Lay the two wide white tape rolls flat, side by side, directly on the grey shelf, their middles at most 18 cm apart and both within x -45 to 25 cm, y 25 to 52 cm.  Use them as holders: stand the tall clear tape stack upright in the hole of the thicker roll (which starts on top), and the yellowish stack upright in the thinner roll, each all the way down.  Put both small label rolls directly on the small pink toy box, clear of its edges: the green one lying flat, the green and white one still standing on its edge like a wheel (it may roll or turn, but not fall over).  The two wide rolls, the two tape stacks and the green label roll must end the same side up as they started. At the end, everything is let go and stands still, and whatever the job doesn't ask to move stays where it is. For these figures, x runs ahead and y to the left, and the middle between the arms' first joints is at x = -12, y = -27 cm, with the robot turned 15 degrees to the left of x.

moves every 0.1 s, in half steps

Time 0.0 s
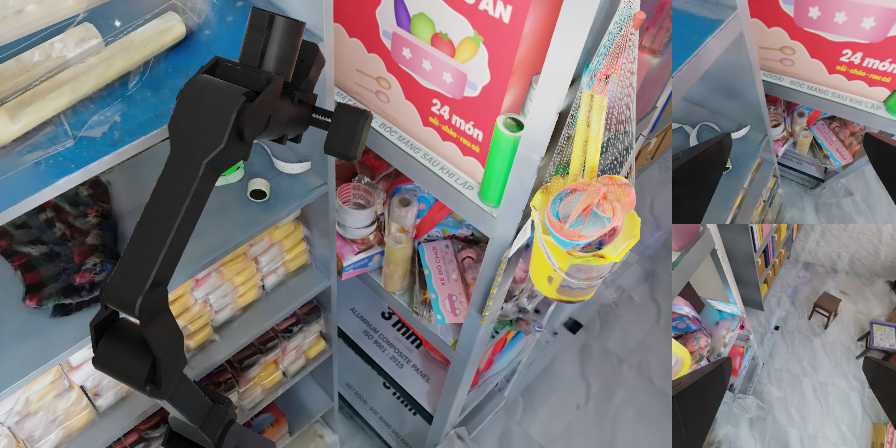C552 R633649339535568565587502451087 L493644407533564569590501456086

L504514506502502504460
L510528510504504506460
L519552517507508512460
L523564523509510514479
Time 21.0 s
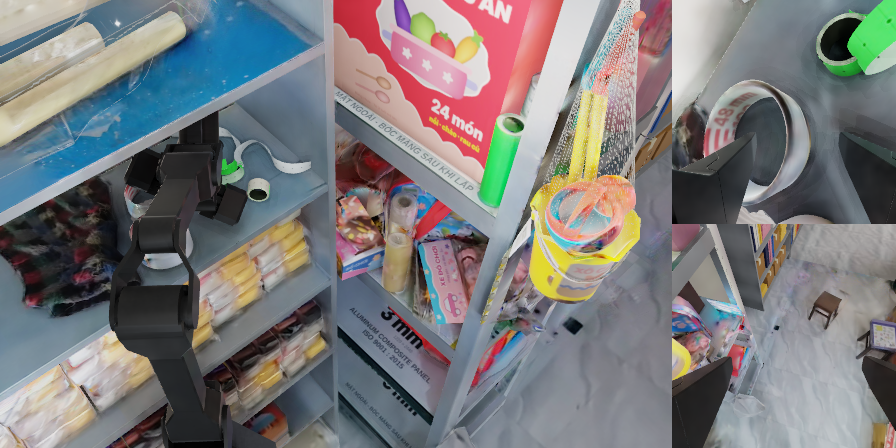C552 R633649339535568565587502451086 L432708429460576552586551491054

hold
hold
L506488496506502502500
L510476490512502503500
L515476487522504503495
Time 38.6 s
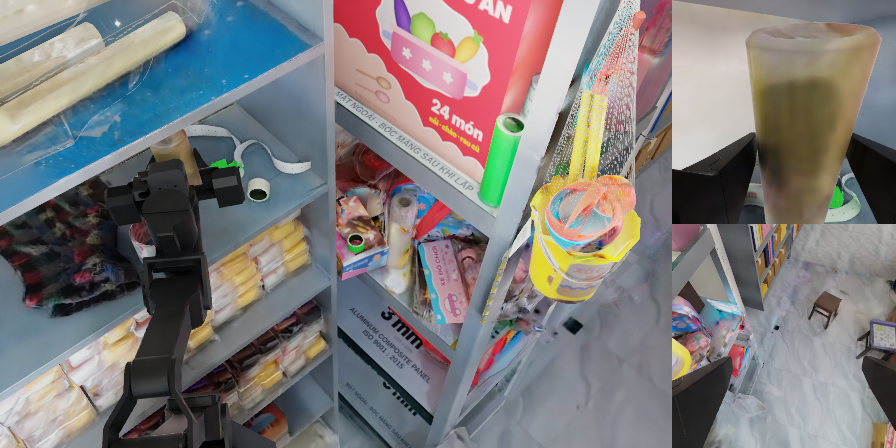C552 R633649339534568565587502451086 L436674420477498597597498523052

L416498510500484504490
L442506509498490502490
L460512510496492502490
L480506507
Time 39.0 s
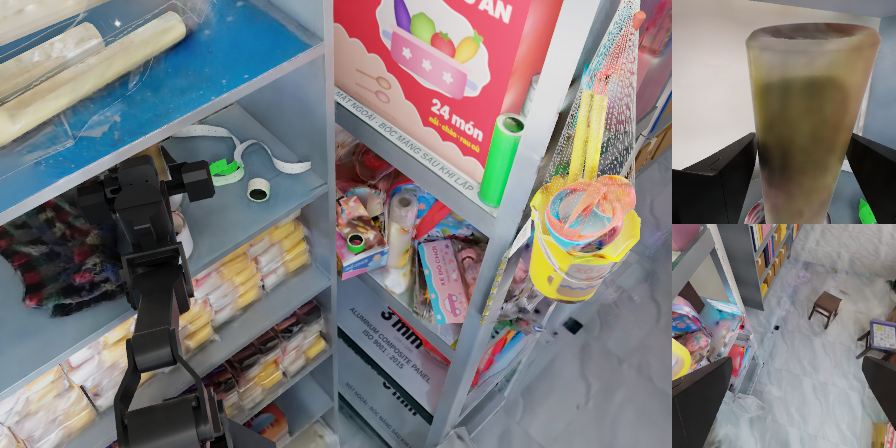C552 R633649339534568565587502451086 L425675422470499595595500530052

L494502502
hold
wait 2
L490508506498500500490
L481514513496498500490
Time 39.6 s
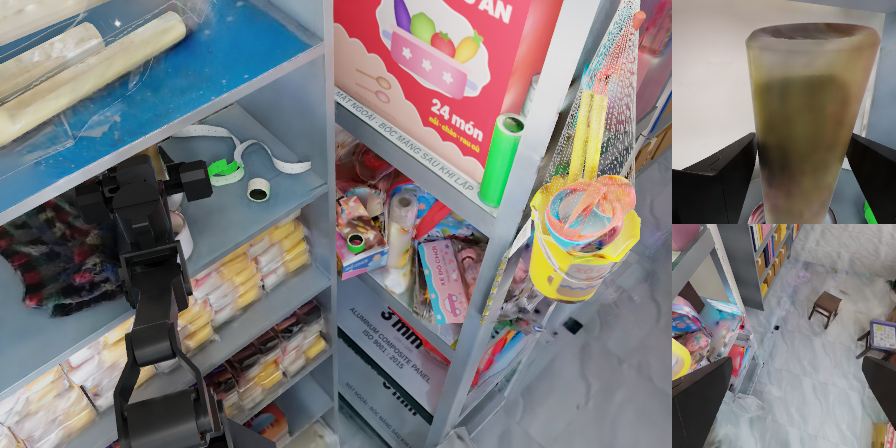C552 R633649339534568565587502451086 L424676423470500595595500530052

L479526523494498498490
L483534531492498496490
L487538529486498495490
L491538524482500495490
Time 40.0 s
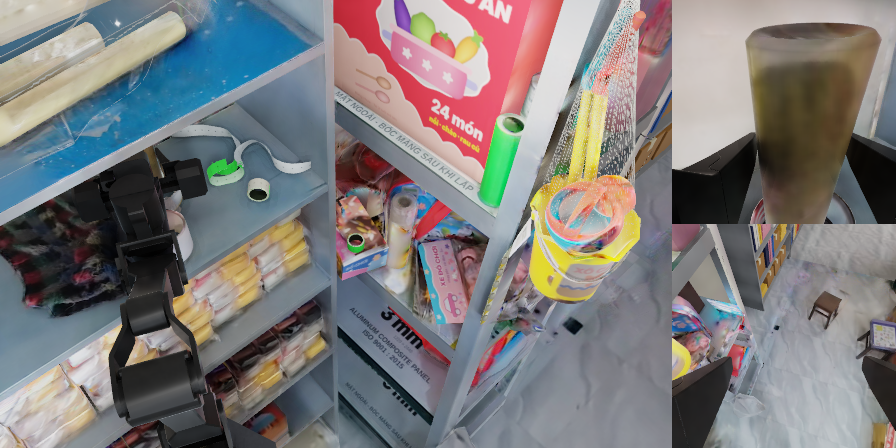C552 R633649339534568565587502451086 L421683428469508595595500531052

L493532520480500493490
L495530520480500493490
L495520518482500495490
L497516514484500495490
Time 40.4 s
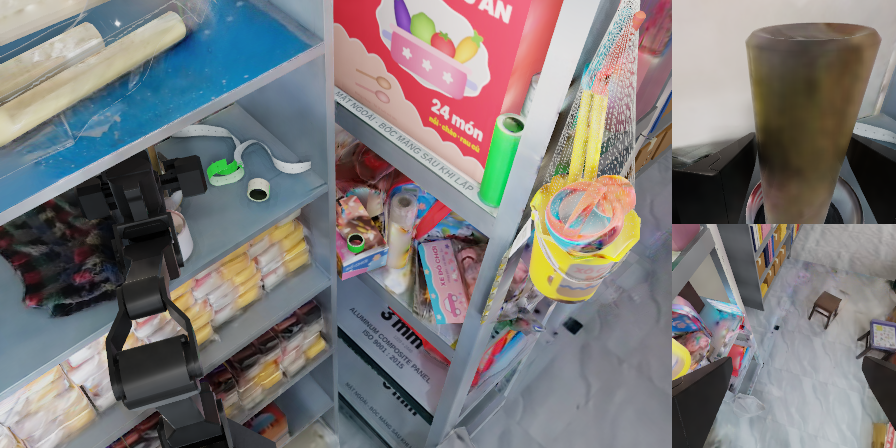C552 R633649339534568565587502451086 L420689431470522593595500531052

L496510510488500497490
L496510508492500496490
L496504506494500498490
L498502504
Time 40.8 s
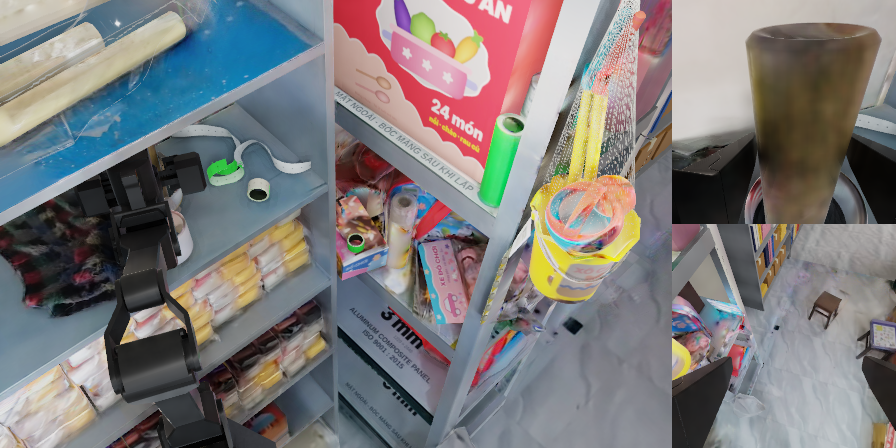C552 R633649339534568565587502451086 L419690432470528591595501531052

hold
hold
hold
hold
L500502500498500500518
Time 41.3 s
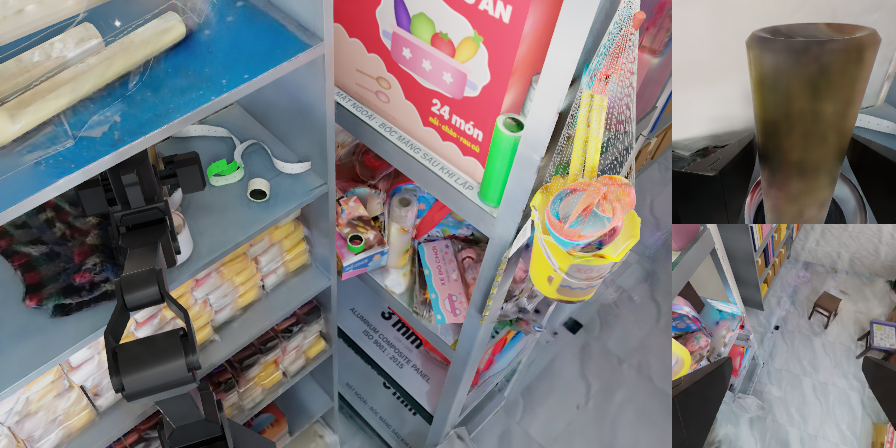C552 R633649339534568565587502451086 L419690433470528591595501531054

L500500500500500500518
L500500500500500500513
hold
hold
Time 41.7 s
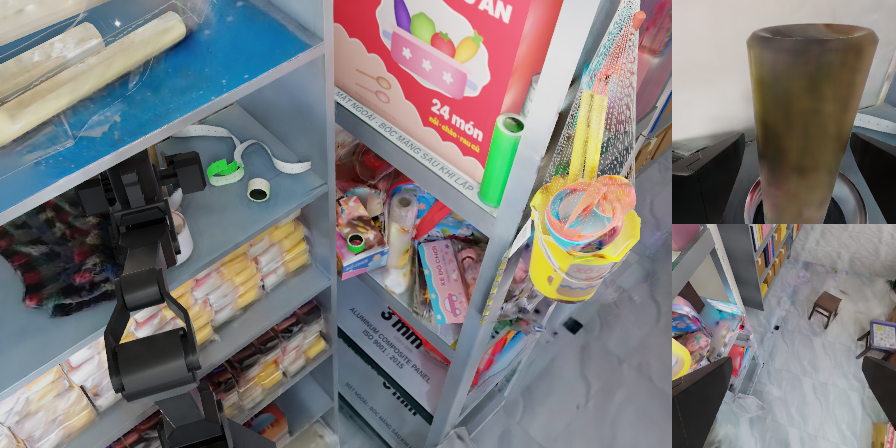C552 R633649339534568565587502451086 L419690433470528591595501531069

hold
hold
L503500486
L509500470500504500500
L522502449502508502500
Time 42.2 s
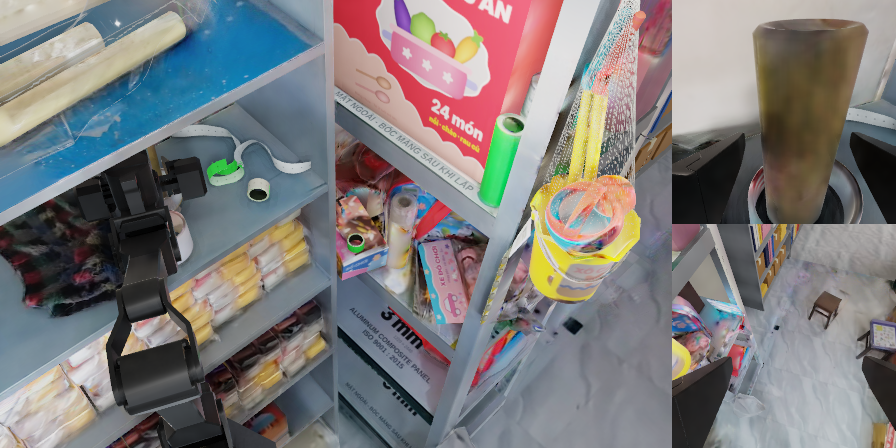C552 R633649339534568565587502451086 L421690428471528592595501530069

L531502437502512502500
L563508435500516502500
L592512442498518502500
L614516459498520504500
